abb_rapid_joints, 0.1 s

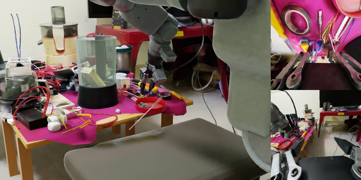R joints -101 61 72 134 41 -34 -23, 418 -338 208, 93 24 -30, 25 -97 0, 101. L joints -30 -82 85 -75 27 -13 57, 614 -45 23, 43 -2 -90, 5 100 0, 34. Camera -410 625 398, 82 -50 -29, -52 -85 0
T_ROB_R: MoveAbsJ [-101.1,61.3,71.6,133.9,41.3,-33.7,-22.9], vmax, fine, tool0;
T_ROB_R: g_MoveTo 101.4;
T_ROB_L: MoveAbsJ [-29.9,-81.6,84.6,-75.1,27.0,-13.3,56.9], vmax, fine, tool0;
T_ROB_L: g_MoveTo 33.6;

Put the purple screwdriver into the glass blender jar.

T_ROB_L: MoveAbsJ [-28.5,-81.7,83.8,-74.2,28.6,-13.8,57.3], vmax, fine, tool0;
T_ROB_L: g_MoveTo 33.8;
